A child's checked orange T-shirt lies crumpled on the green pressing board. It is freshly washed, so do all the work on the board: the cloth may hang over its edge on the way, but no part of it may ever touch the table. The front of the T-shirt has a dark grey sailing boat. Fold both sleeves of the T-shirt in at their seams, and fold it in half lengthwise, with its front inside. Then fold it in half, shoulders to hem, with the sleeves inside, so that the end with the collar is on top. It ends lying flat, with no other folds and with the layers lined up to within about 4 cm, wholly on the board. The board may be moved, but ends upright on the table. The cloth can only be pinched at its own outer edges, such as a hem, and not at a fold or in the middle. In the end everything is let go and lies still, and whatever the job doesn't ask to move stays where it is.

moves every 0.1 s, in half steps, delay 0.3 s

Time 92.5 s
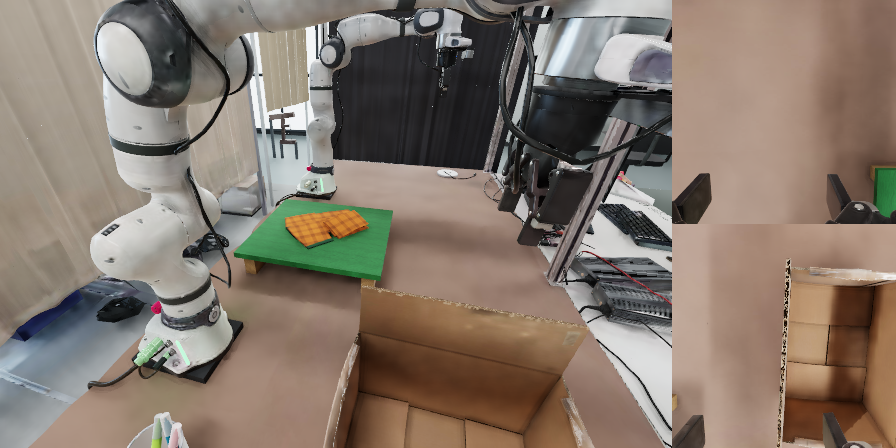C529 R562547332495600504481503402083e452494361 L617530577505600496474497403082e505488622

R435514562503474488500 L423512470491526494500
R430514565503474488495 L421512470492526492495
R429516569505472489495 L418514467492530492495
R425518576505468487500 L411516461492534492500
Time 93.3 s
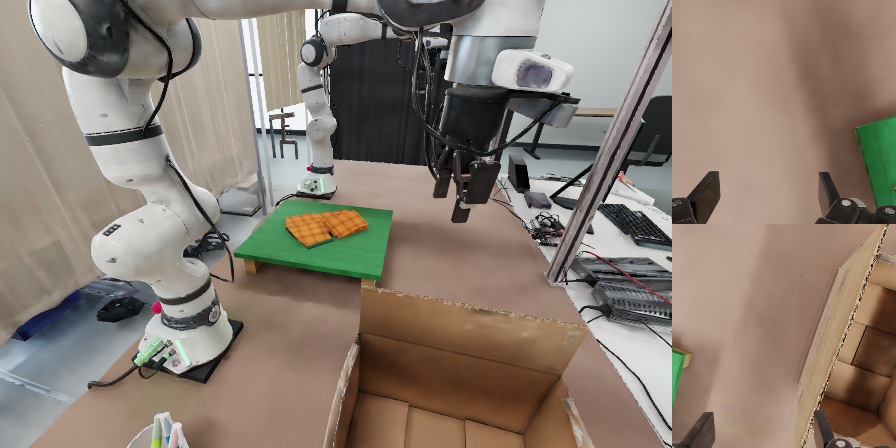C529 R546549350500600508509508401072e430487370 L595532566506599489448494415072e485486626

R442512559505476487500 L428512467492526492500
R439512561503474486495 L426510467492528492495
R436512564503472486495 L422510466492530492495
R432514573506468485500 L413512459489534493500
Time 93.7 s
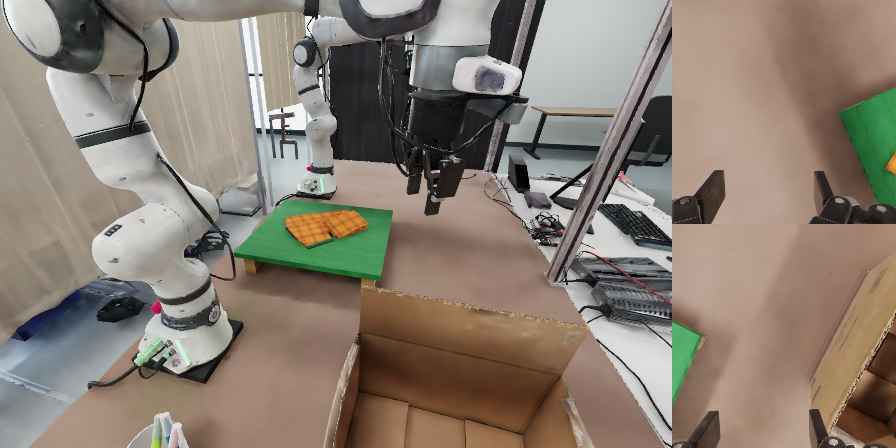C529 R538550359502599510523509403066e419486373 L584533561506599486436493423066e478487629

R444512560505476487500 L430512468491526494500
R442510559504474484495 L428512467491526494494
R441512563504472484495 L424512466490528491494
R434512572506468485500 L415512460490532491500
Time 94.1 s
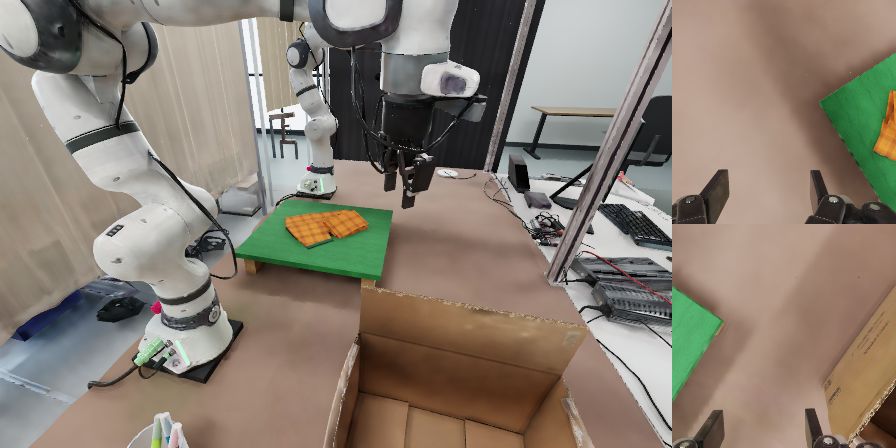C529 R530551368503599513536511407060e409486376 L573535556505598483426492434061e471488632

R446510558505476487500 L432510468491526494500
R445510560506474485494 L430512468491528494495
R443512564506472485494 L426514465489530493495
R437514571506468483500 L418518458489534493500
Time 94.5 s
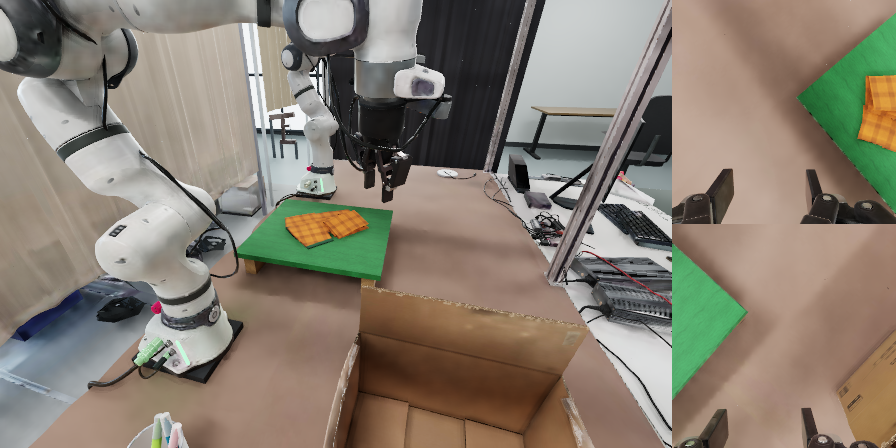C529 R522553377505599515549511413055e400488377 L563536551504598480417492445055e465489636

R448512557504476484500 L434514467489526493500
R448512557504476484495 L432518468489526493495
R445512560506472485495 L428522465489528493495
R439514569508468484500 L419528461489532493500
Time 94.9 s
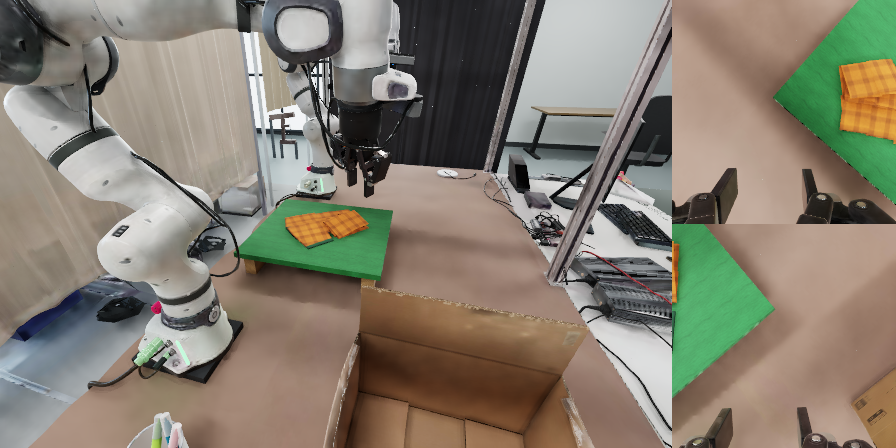C529 R515554386506598518561511421049e391490377 L552538546502597477410492458049e461491639

R453512554506476485500 L436522469491526494500
R451514554506476485500 L436528469491526494500
R448516557506476485500 L432530468489526493500
R444518566506474485500 L423538462489528493500
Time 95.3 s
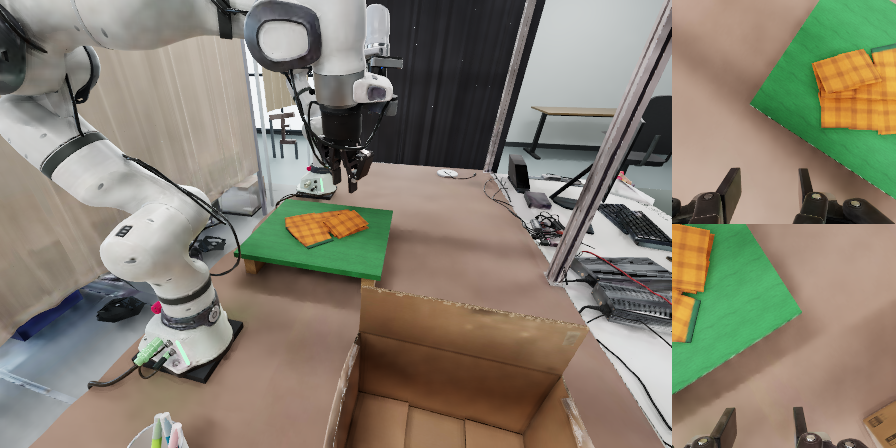C529 R508555393506598521570511429044e384493376 L543540542501597475405493469044e458493643

R456514553505480487500 L439530470491522494500
R454514552506478485500 L439534472491522494500
R453516554506476485500 L438538470491524496500
R447520561506474485500 L428546465489528495500
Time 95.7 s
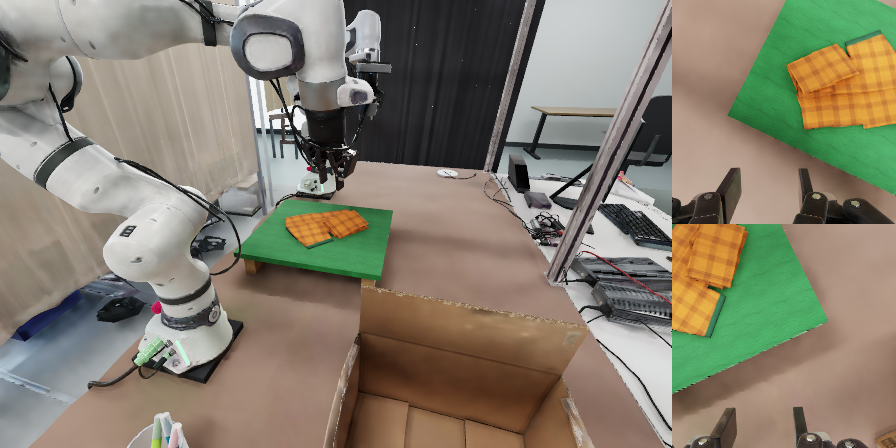C529 R501557402507597524578510439044e377497374 L533544537499596473402494482044e456494646

R458516551505480487500 L441538473491522496500
R456518553506478485500 L439542472491522496500
R455518555508476485500 L437544472491524496500
R450520558508474485500 L432548466489526495500
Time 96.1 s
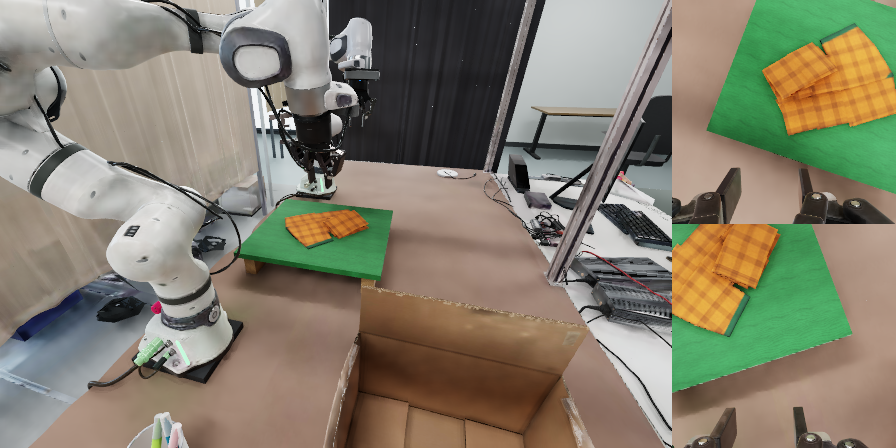C529 R493560410507596526586508450044e371501371 L523550532496596471400495495044e456496650

R459518549507480487500 L441542473491522496500
R462516544505482487500 L446538476491520496500
R468512537505484487500 L456532478491518496500
R473510534505484487500 L460528479491516496500
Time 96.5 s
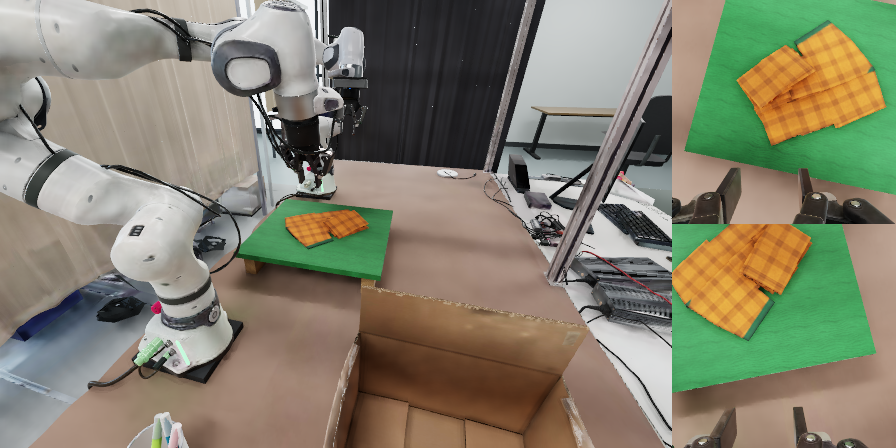C529 R486563418506595529592506460044e367504367 L513557527494595470400496507044e456496652

R476508531507486489500 L465524483493514496500
R480508528507488489500 L469520484493512496500
R483506525507492489500 L475516485494510499500
R486506521504492491500 L477514486494510499500
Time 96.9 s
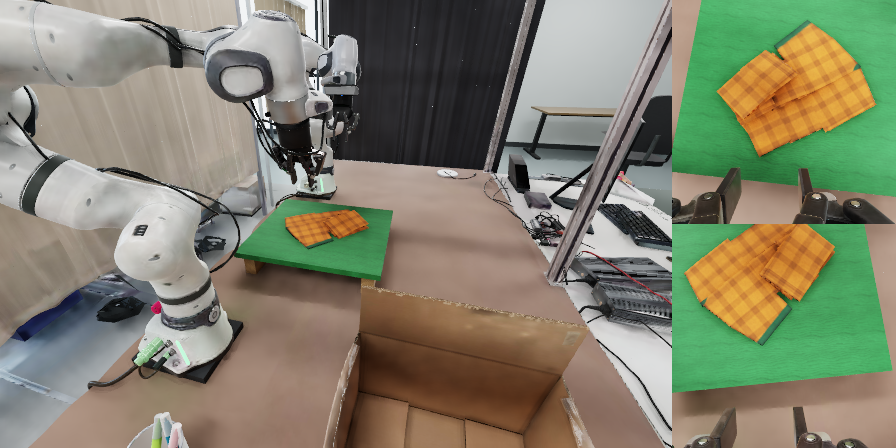C529 R481565423506595530595504468044e364506364 L507562525493595468401498516044e457496653

R487504519504494491500 L479512486494508499500
R489504520504494491500 L481512485494508499500
R489504520506494491500 L479514484494508499500
R492502516506494491500 L483512485494506499500
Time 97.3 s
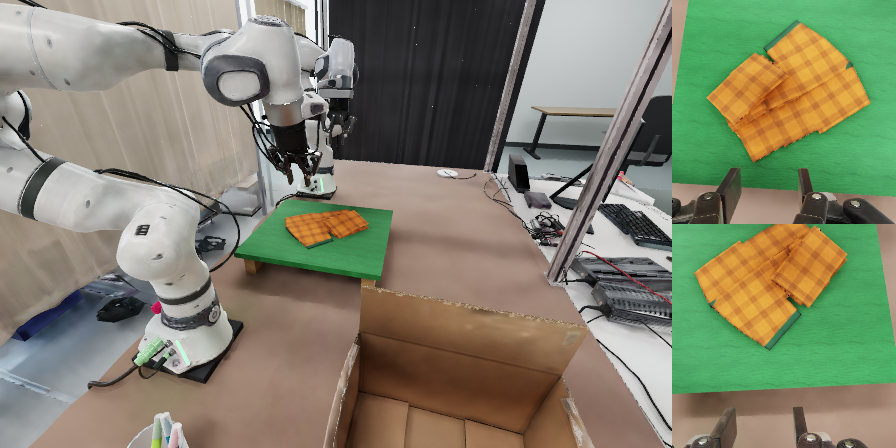C529 R479566426506595532596503472044e363508362 L504564524492594468402499521044e457496654

R493502511504496491500 L487508486494504500500
R496500509504498493500 L492506490
R498498508504498493500 L494504490
R498498508504498493500 L494502490
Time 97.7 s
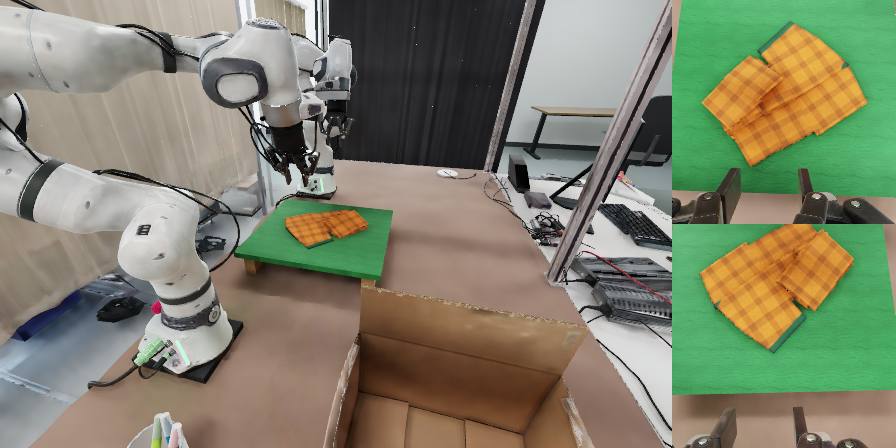C529 R478567428506594532597503474044e362508361 L502566523492594468403500523044e457496654

R498498508504498493500 L494502490
R499500506503498495500 L496502493
L497502495
hold
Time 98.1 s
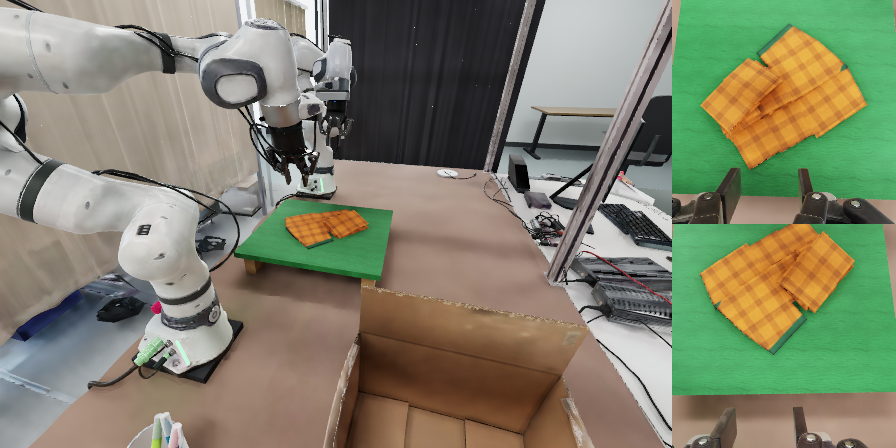C529 R478566428507594533597502475044e362509361 L501566522492594467403500524044e457496654

hold
hold
hold
hold
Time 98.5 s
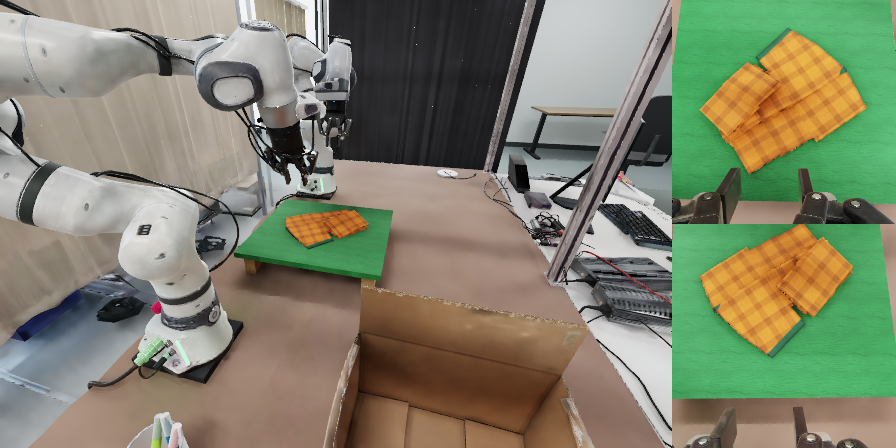C529 R477566429509594534597500476044e361510360 L501566522491593465403500524044e457496655

R499516510500490500500 L480520489502496500500
R497534520502480500500 L463540476502490499500
R495550530501474502500 L446558468502486499500
R496544524501478504500 L457548475504486501500
R497548526501476504500 L455550474504484501500
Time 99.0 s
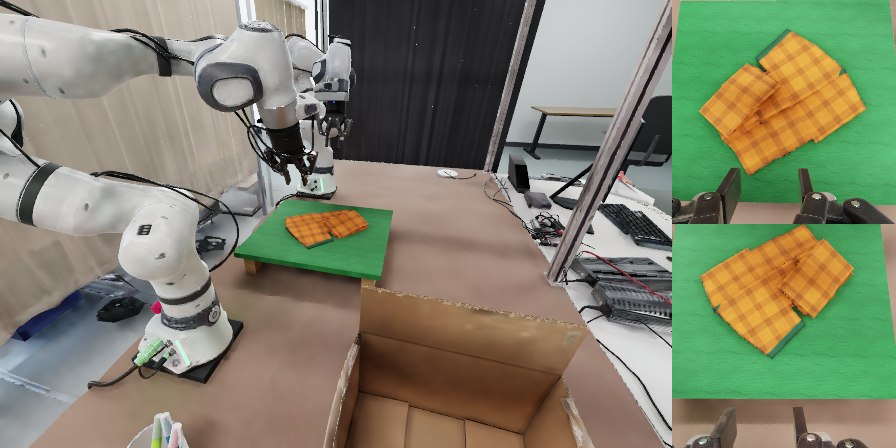C529 R477567429509593535598499478044e361510360 L500567521491593465403500524044e457496654

R499548529501474502500 L456550470501482502500
R498554532501470502500 L447558464501480502500
R497542526501478504500 L459546473501482502500
R497544526501476504500 L455548472504482501500
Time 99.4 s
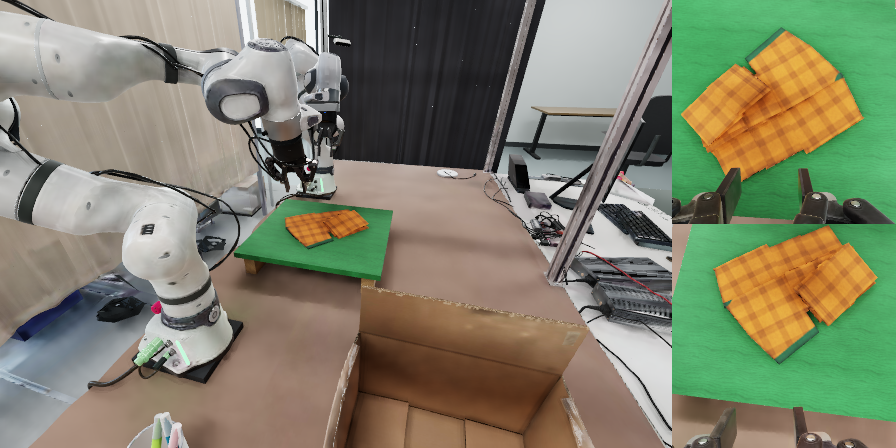C529 R476573432505593536599499488044e363508358 L493574517493594466402501521044e457496652

R497546528501474504500 L454550470501482502500
R496552532501470504500 L447558464501480502500
R497542526501476504500 L462546472501482502500
R497544528503474505500 L462548470504482501500
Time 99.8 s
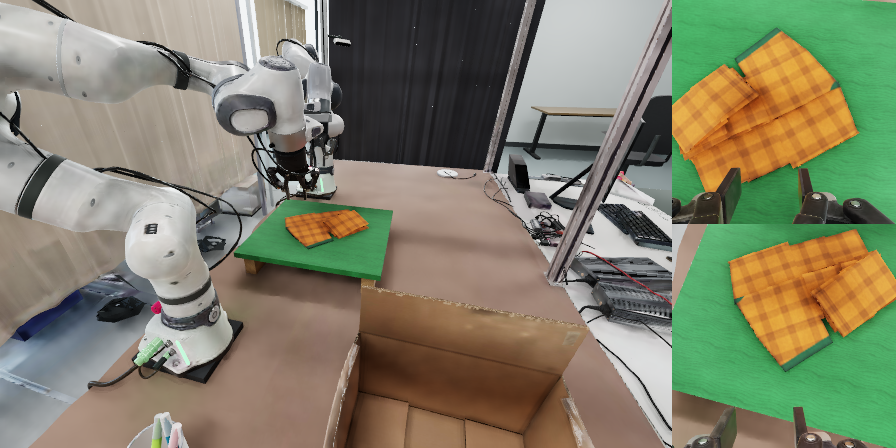C529 R475581436500593537600499503044e370503357 L485583512496594466401501513044e458494647

R498546531503472505500 L461550465504480501500
R497554534503470505500e571458522 L453556457504478501500
R497542526503476505500e559466521 L464540462502484500500
R499546527501476504500 L461542459502484500500
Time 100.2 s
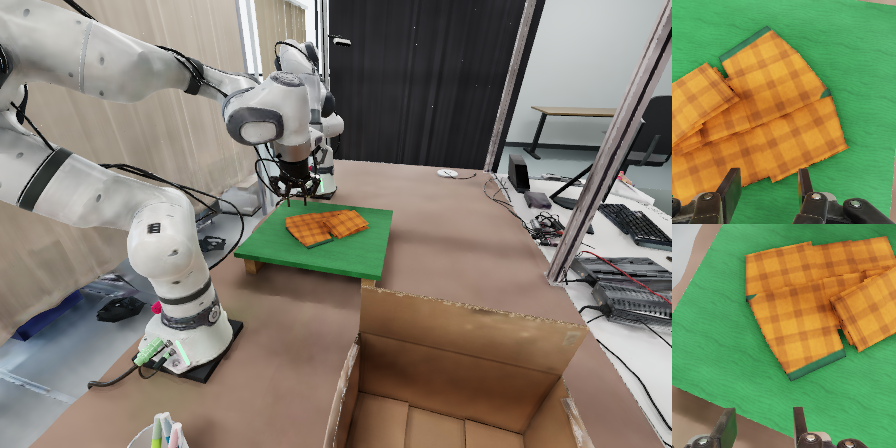C529 R474588440495593536599499516044e376499357 L477591508498594466400500507044e458493642

R498548531501474504500 L460544455504482501500
R497552536501470502500 L453552451504480501500
R498542532501476504500 L461538457503484503500
R497544534501474504500 L460540455503484503500
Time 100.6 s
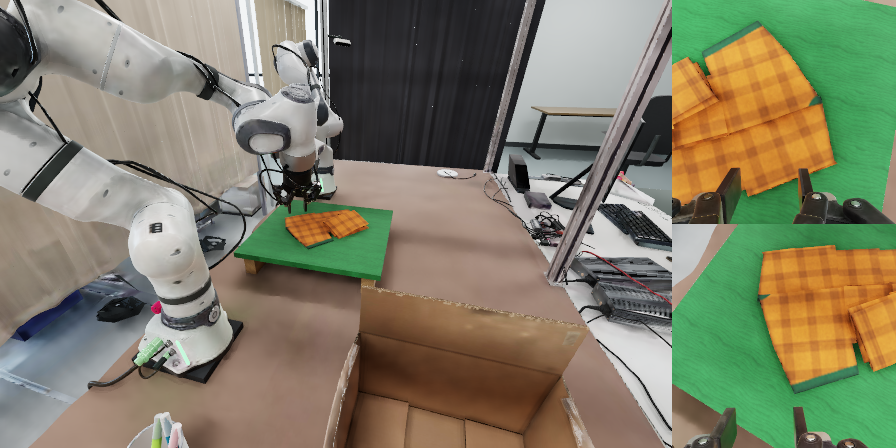C529 R474594443489592537596500529044e384494360 L470599505500594467400500500044e458492635

R499546537501472504500 L457544452501484502500
R499550543503468505500 L449552448501482502500
R501538535503476505500 L459536459501486502500
R502550542503470505500 L465540460501486504500
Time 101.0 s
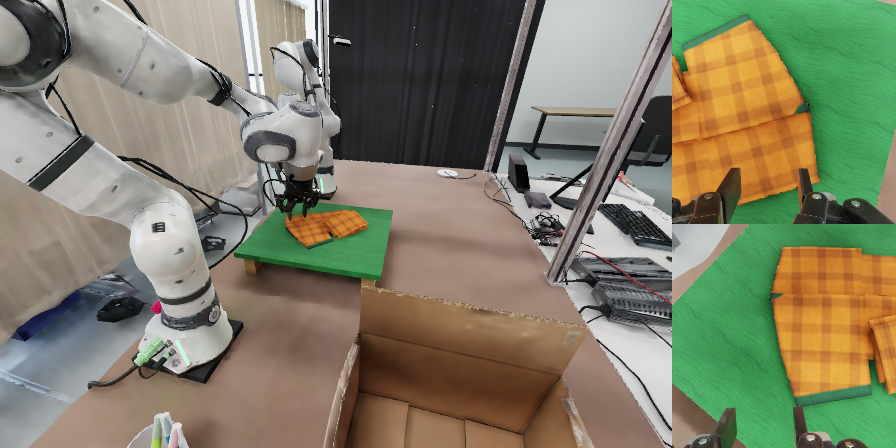C529 R472602446485592535591499541044e392491362 L464607500503595468400501493044e460491625

R501558544503466505500 L472546462500488502500
R502552540503470505500 L483540469500490502500
R503556536500478506500 L494542476500492500500
R504554532500484506500 L503538480500492500500
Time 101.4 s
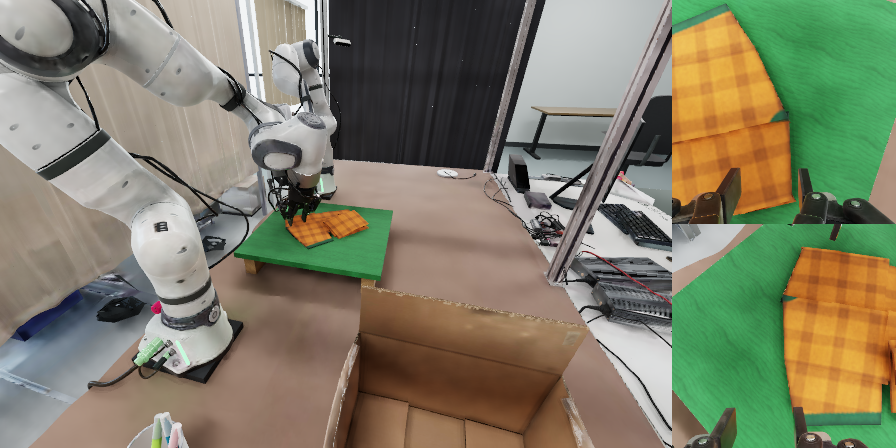C529 R471608450480592534584499554044e401488367 L456616496504595469401500487044e460491615

R505550528501488504500 L506538483499492498500
R504538524501490504500 L508530484499494496500
R503532519501494504500 L511518482
R504528517 L511508482
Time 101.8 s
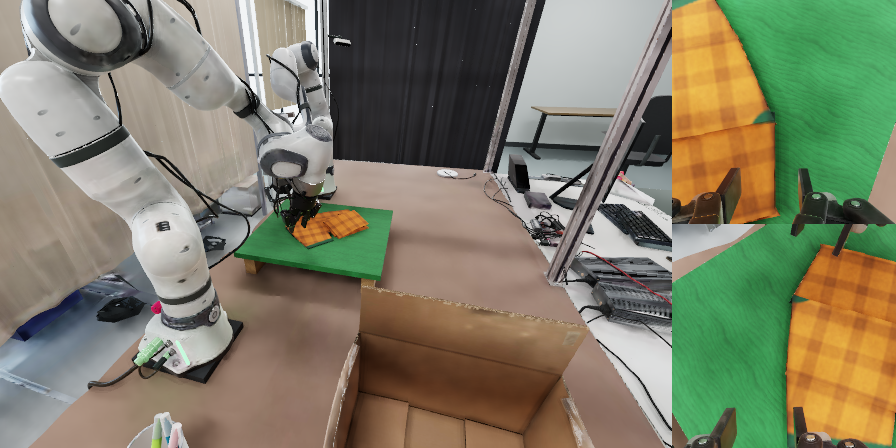C529 R471616453476592531578499563044e410486372 L454623495503595470401498485044e459493608

R504524516 L509502480
R503524513 L509498482
R503522513 L509498482
R503522513 L508498485
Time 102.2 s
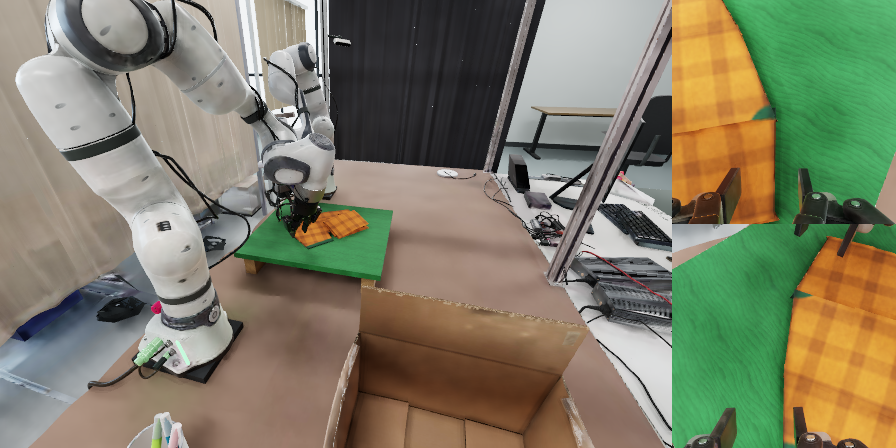C529 R471621454474592531576499565044e415486376 L454626495504595470401499483044e457494607

R501522513 L505500489
R501518513 L501502496
R501512513
R501508511
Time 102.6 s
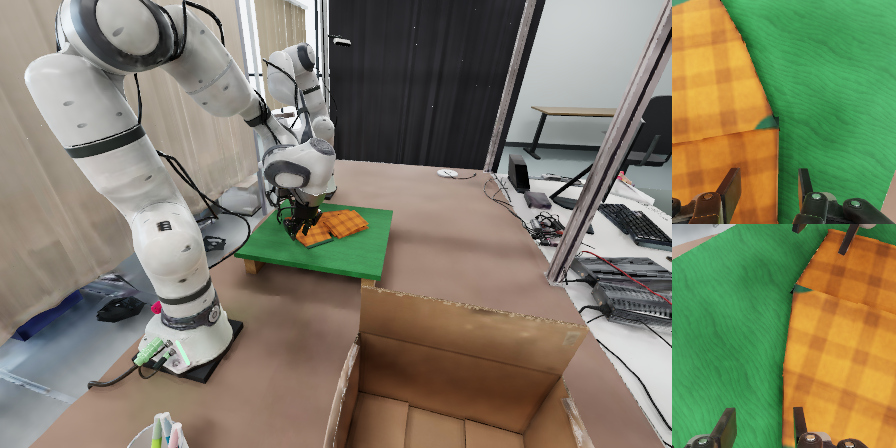C529 R471624454474592531576499565044e418486377 L455626493505595469401500483044e456495606

R503504511
R503502513
R501502511
R500502508
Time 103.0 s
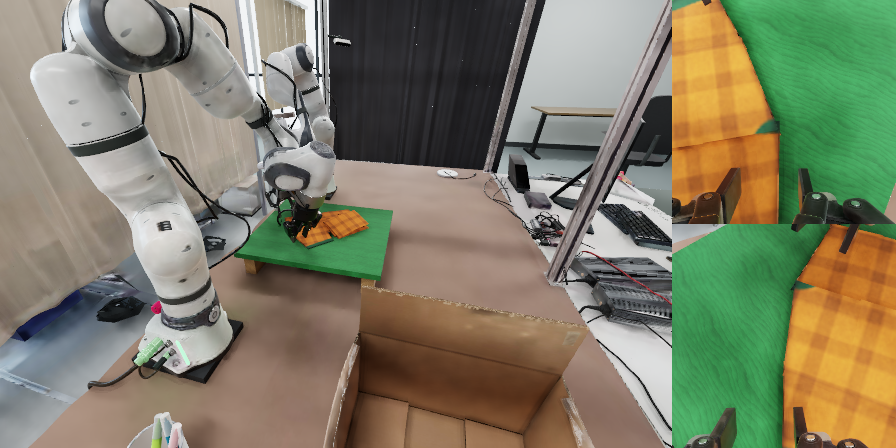C529 R471626454474592531576500565044e420486379 L455626492506595469401501483044e455496606

hold
hold
hold
hold
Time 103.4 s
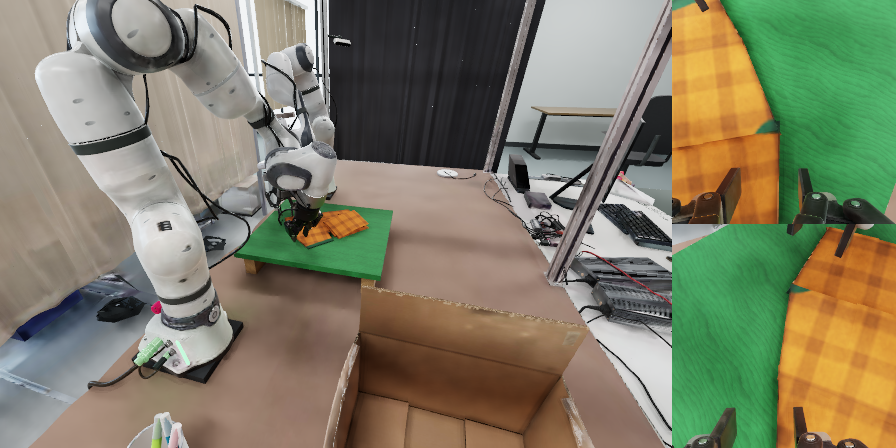C529 R471626456473591531575500566044e421486379 L455626492506595469401501483044e455496606

hold
hold
hold
hold
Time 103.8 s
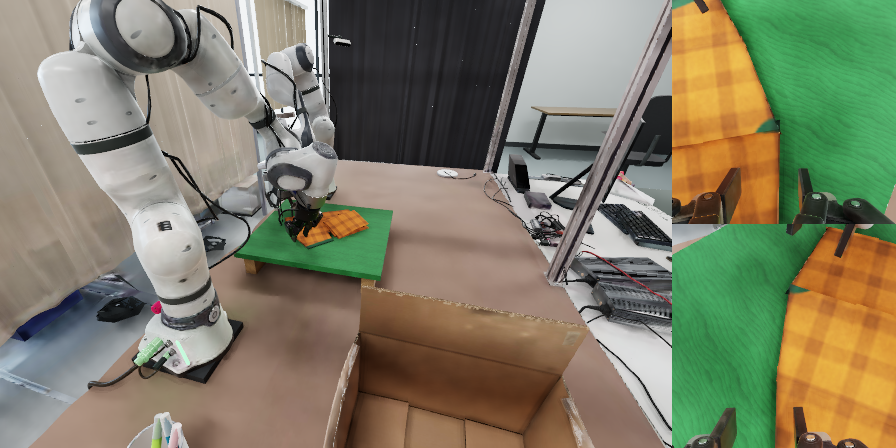C529 R471626456473591531575500566044e422486380 L455626492506595469401501483044e455496606

hold
hold
hold
hold
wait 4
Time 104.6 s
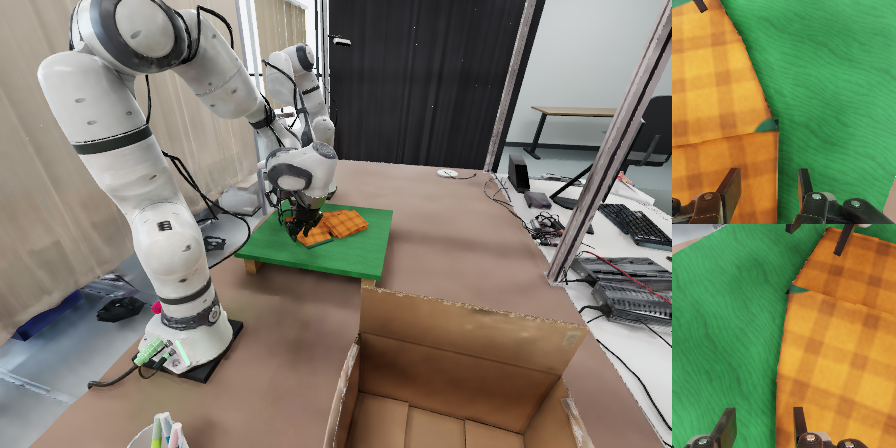C529 R471626456473591531575500566044e422486380 L455626492506595469402500483044e455496606

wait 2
R504500499
R510504501500502500500
R512508501
R516510504500504500500
R519514505
R521516507
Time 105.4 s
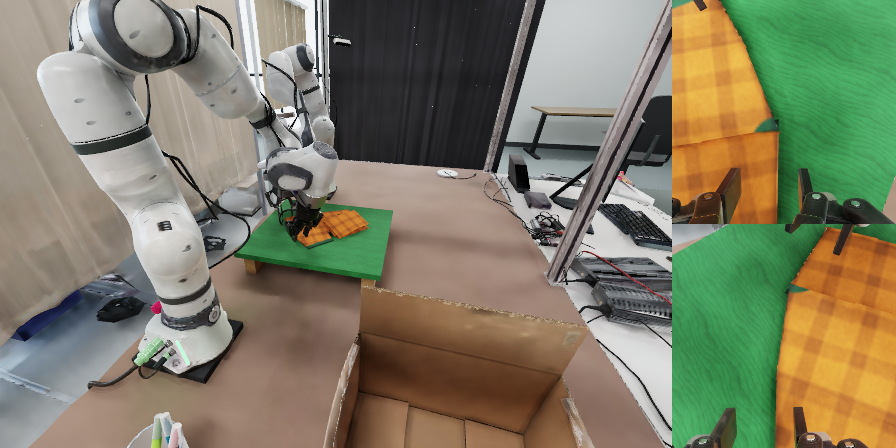C529 R472626456473591531576500565044e422486380 L455626492506595469402500483044e456496606

R519522507
R517528506
R515532506
R517534506
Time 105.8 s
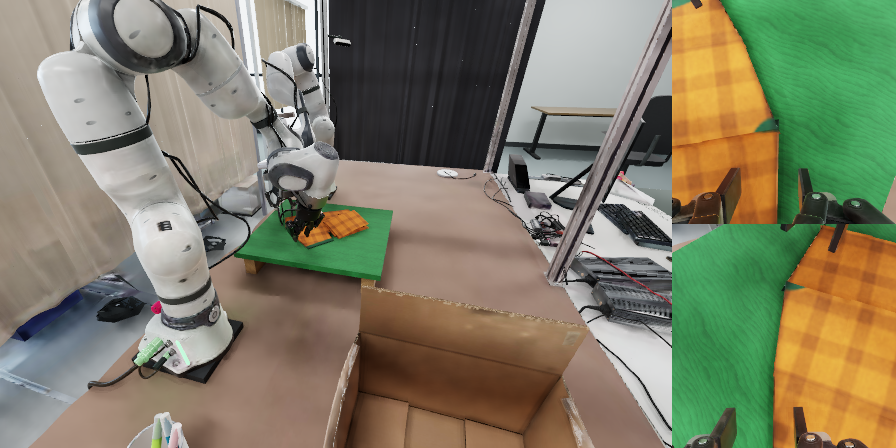C529 R473626456473591532576500565044e422486380 L455626492506595469402500483044e456496606

R519536507
R519536507
R517536506
R517538506
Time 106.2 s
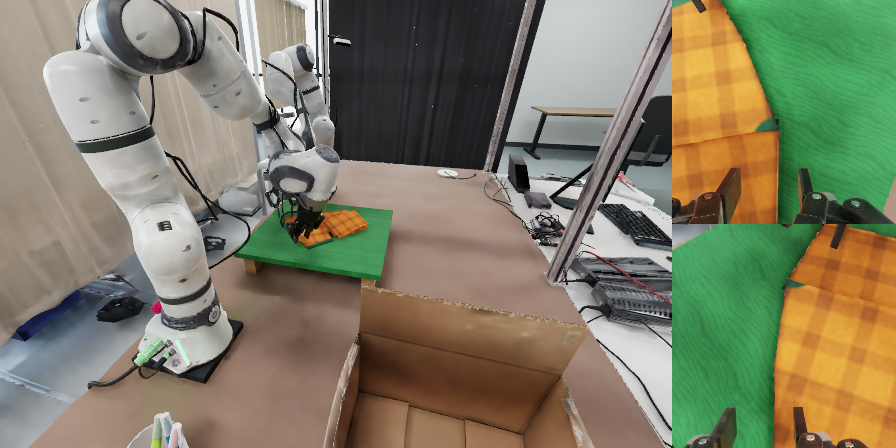C529 R472628456472591532576501565044e424487381 L455626493506595470402500483044e456496606

R516536508
R516536508
R515536508
R514536510
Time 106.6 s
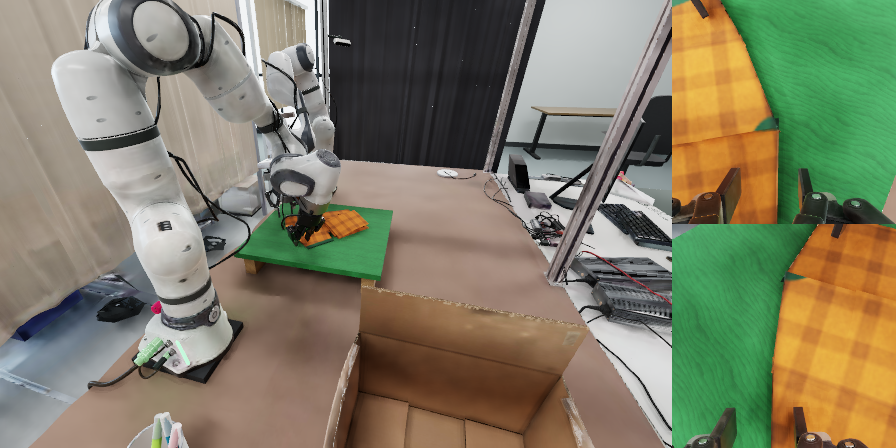C529 R473631455472590532576501565044e426487382 L455626493506595470401500483044e456496606

R512538509
R500500500500500500500
hold
hold
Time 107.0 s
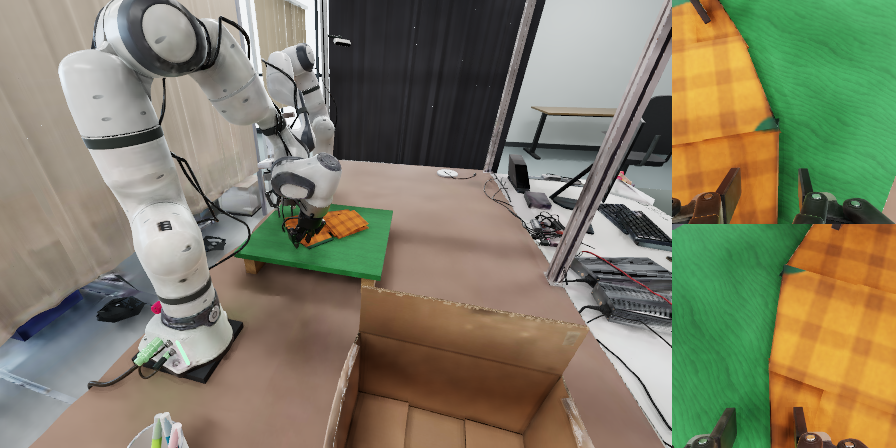C529 R473632455472590532576501565044e428487384 L455626493506595470402500483044e456496606

hold
R500498500
R500496500
R500496500
R500496498
R500498498500500500460
R500498498498500500460
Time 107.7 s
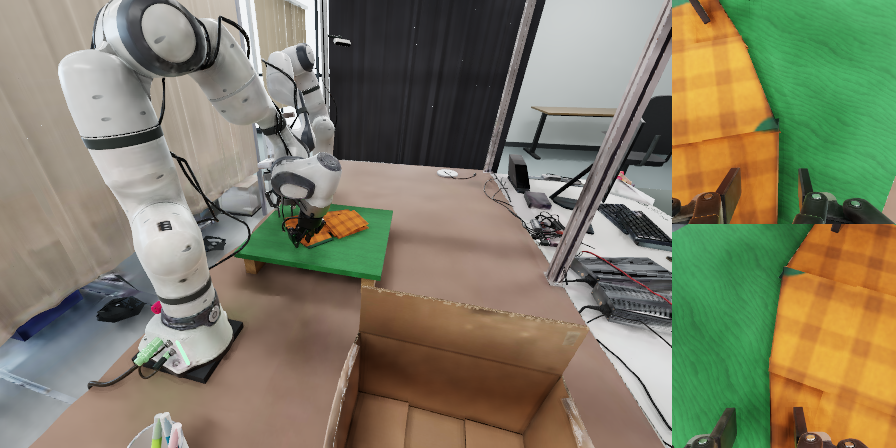C529 R473632456472590533576500565044e428487383 L455626493506595470402500483044e456496606

R500500498498500500460
R500500498498500500469
R500500498498500500479
R500500498498500500488
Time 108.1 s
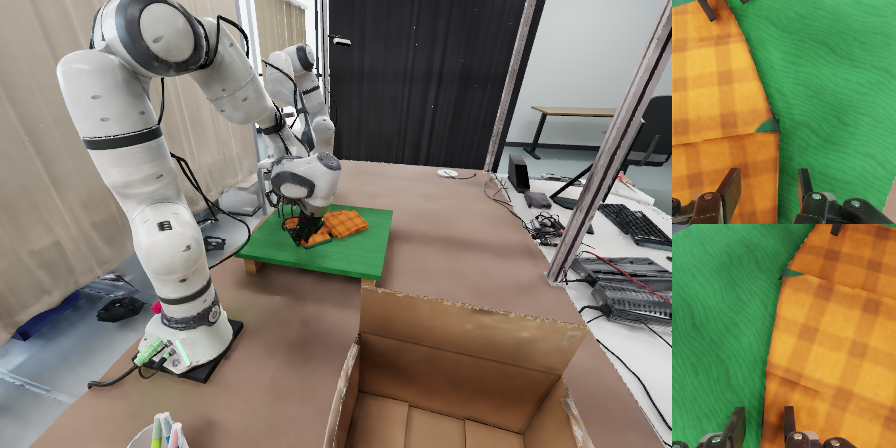C529 R473632456472590533576500565026e427487383 L455626493506595470402500483044e456496606

R500502498498500500489
R500502498498500500489
hold
hold
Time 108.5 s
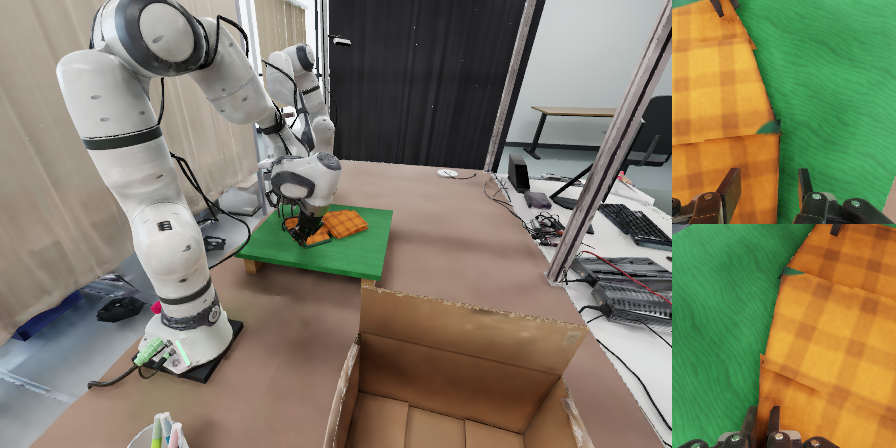C529 R473632456472590533576500565012e427487383 L455626493506595470402500483044e456496606

L500506498
L502512500500502500500
L502516500
L500520498
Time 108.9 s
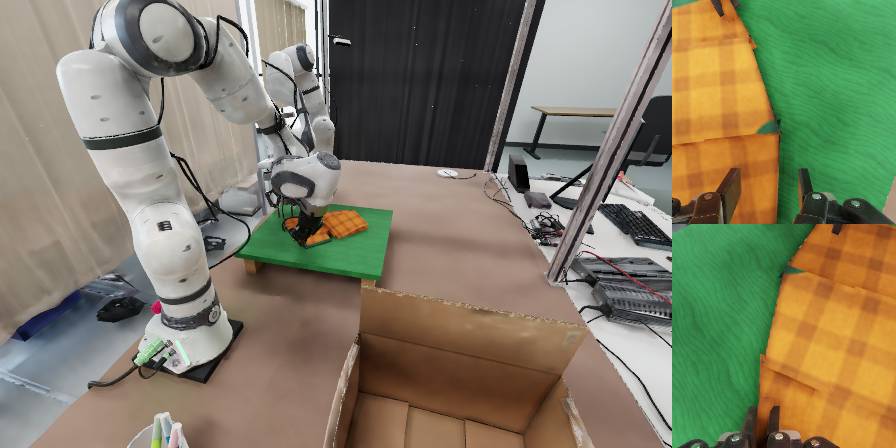C529 R473632456472590532576500565012e427487383 L455626493506595470402500483044e456496606

L501522494
L500520492
L502522490
L502524490
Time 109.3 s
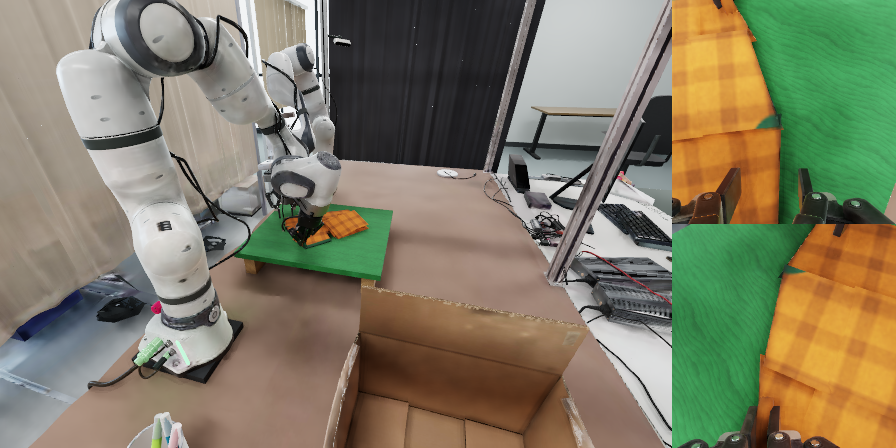C529 R473632456472590532576501565012e427487383 L455628494506595471401501484044e456496605

L502524490
L502524490
L501526490
L501524490
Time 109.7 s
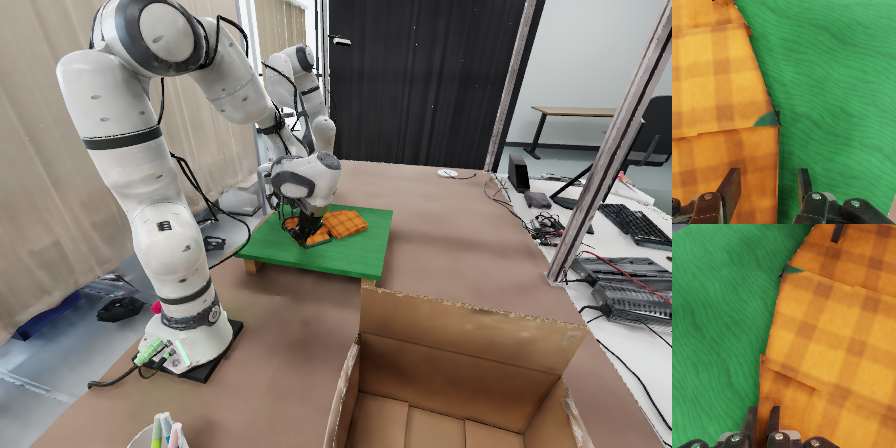C529 R473632456472590532576501565012e427487383 L455630494505596471401501484044e455496604

L501524488
L500500500500500500500
L500500500
hold
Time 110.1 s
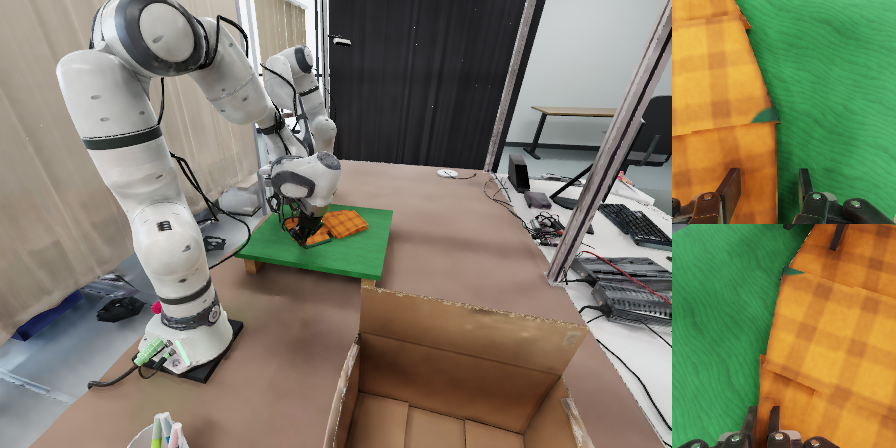C529 R473632456472590532576501565012e427487383 L455632494505595471401500484045e454497602

hold
L500498502
L500494502
L500494502
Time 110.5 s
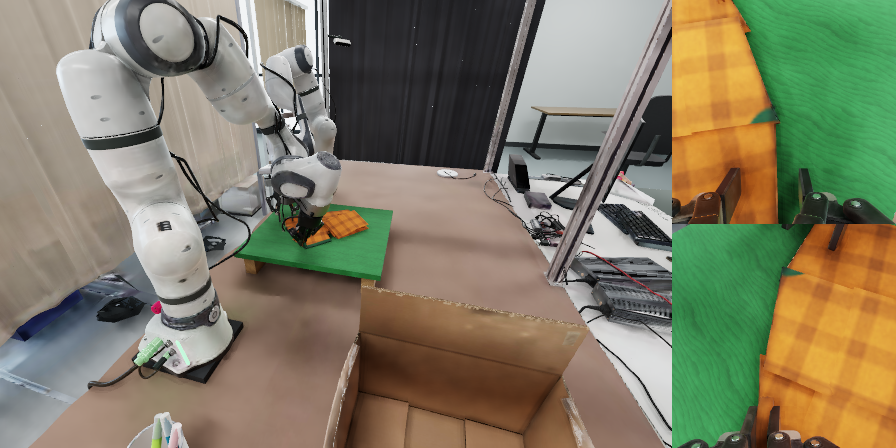C529 R473632456472590532576501565012e427487383 L455632494505595470401500485045e454497602

hold
L500500502502500500460
L499500504502500500460
L499500504502500500460
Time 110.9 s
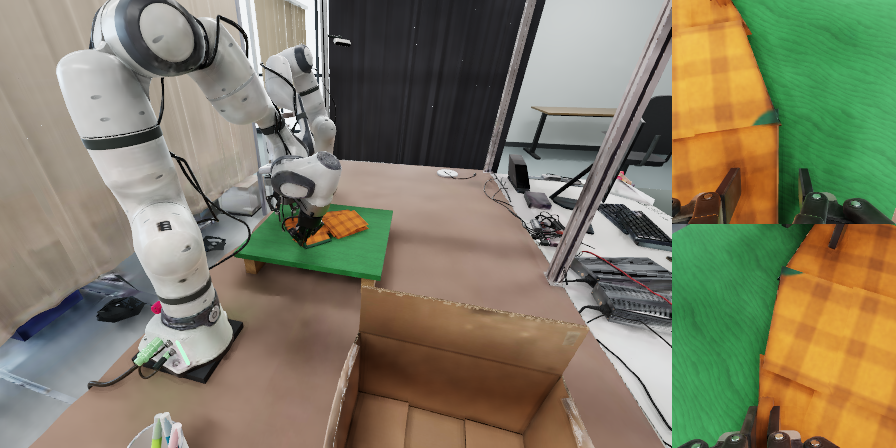C529 R473632456472590532576501565012e427487383 L455631493505595470401500485045e454497603

L500500502502500500469
L500500502502500500479
L498500501501500502489
L498500500500498502489
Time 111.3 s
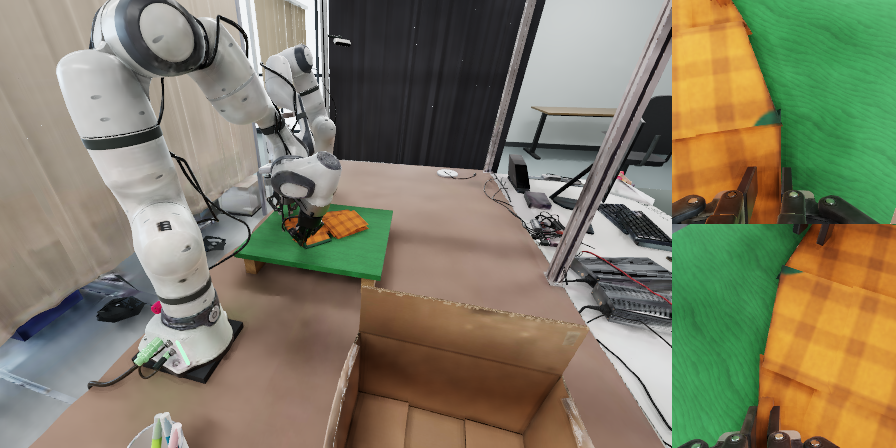C529 R473632456472590532576501565012e427487383 L455631494505595470401501485016e454497603

L498498500500498502489
hold
hold
hold
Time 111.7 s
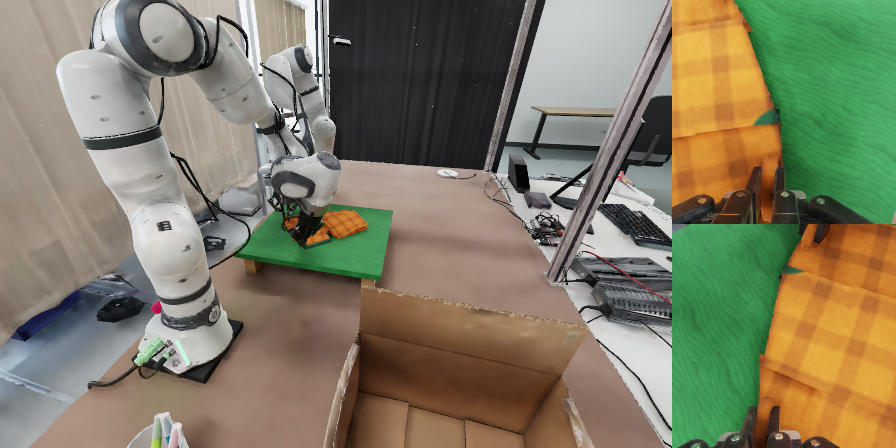C529 R473632456472590532576501565012e427487383 L455631494505595470401501485012e454497603

hold
hold
hold
hold
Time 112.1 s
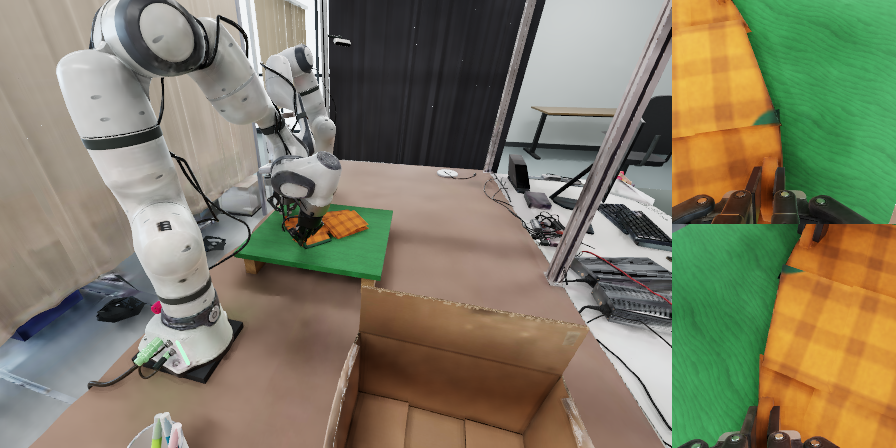C529 R473632456472590532576501565012e427487383 L455631494505595470401500485012e454497603

hold
hold
hold
hold
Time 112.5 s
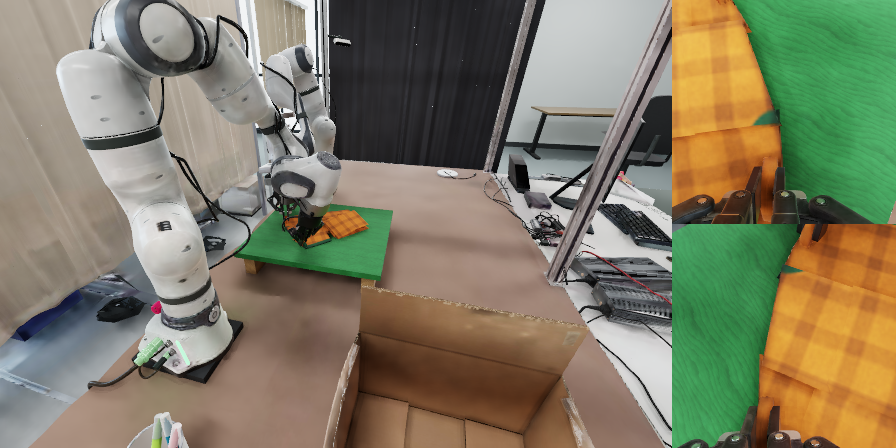C529 R473632456472590532576501565012e427487383 L455631494505595470401500484012e455497603

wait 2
R499464498500504502490 L502464500500502500490
R497428497501506502490 L503426503
R494386492501516502490 L502398507498506500490
R489396493503514503490 L496410516497506503490
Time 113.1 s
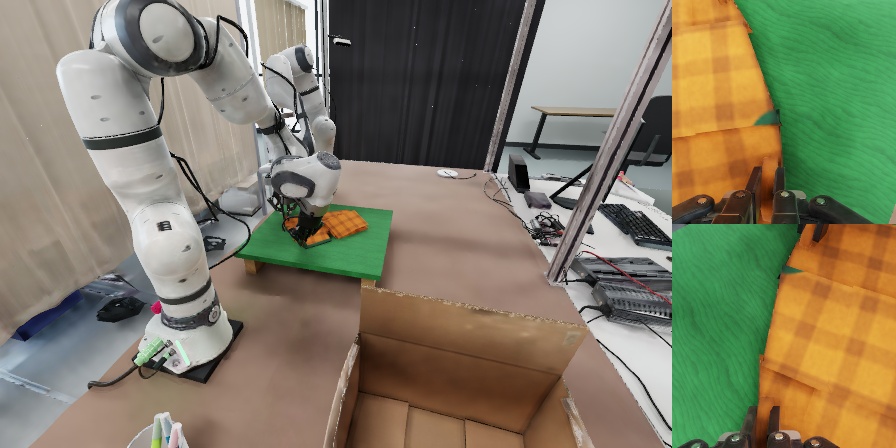C529 R473632456472590532576501565012e426487383 L455631494505595470401500484012e455496604

R485378486505520505490 L494422523499508506490
R480414481503514505490 L495442528499508504490
R476400471502520507490 L499430527498510501490
R480426472500516506490 L497434522496510499490
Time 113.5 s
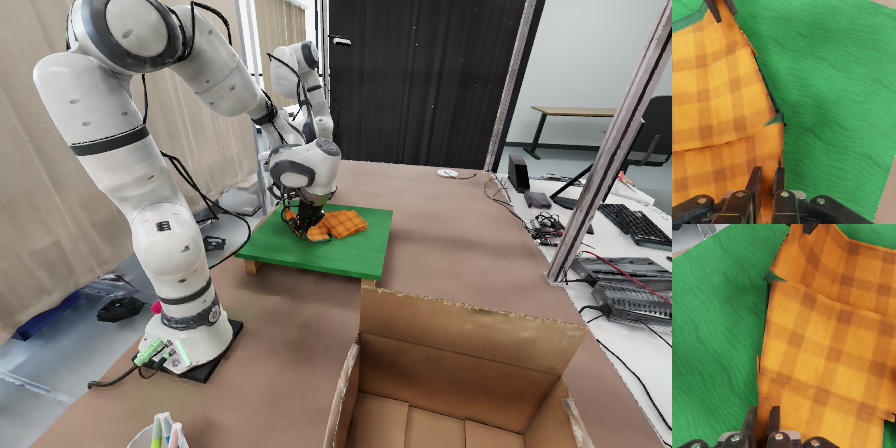C529 R474621457474590534580500560012e419486378 L457617493506594468401501486012e460492611

R477404469502524509490 L501404521493514496490
R475382467502528509490 L506376524491516496490
R472360462504534509490 L513346528487518495490
R469344459504536507490 L516326533483518494490
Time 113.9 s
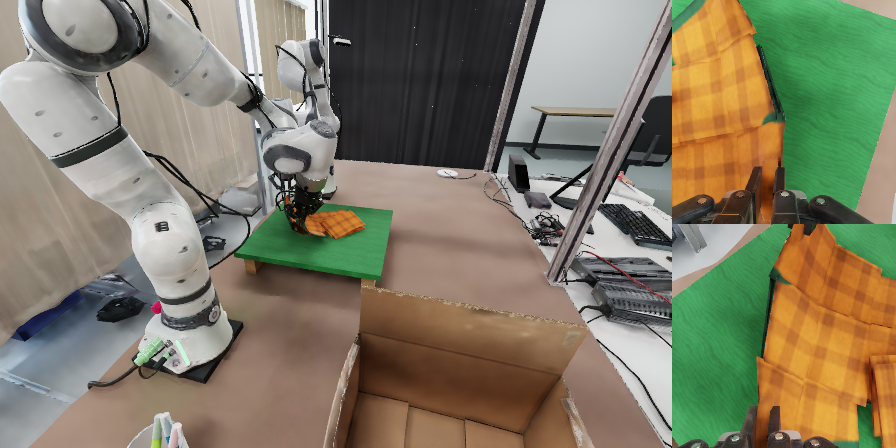C529 R473610455476590537585501553012e407487371 L457609496502595468401498489012e466489619

R472380466505526505490 L508358527485514494490
R470380465505526505490 L505356530485514494490
R468378465504528507490 L505354536486516497490
R468366463504532509490 L509340539486520498490
